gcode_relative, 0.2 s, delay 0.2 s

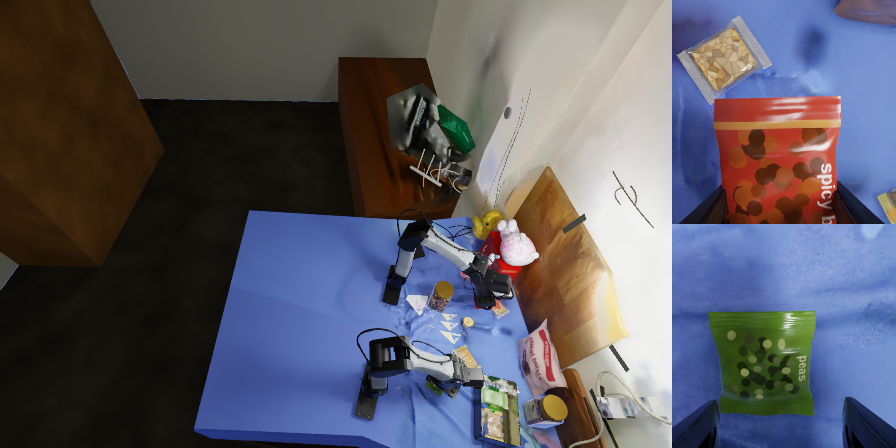R 245 -141 58, 6 15 -99, 94 -35 1, 61. L 360 180 163, 44 7 -90, 24 -97 4, 49. Camera -34 -550 1382, -19 59 -78, 95 30 0

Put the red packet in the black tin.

T1 G91 G1 X0.8 Y0.8 Z0.5 A0.0 B0.0 C0.0 S61.4
T2 G91 G1 X5.9 Y-28.2 Z-3.8 A0.7 B0.0 C-7.0 S46.9
